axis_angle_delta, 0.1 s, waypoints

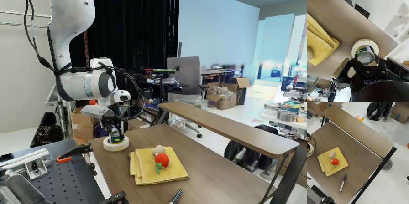R 493 284 46, 15 8 -99, -49 87 0, 65. Camera 255 -410 391, 52 82 -25, 85 -53 0

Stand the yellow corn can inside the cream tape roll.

position: 0.0 0.0 0.0; rotation: 0.64 0.44 -0.62 0.4; gripper: 8.8
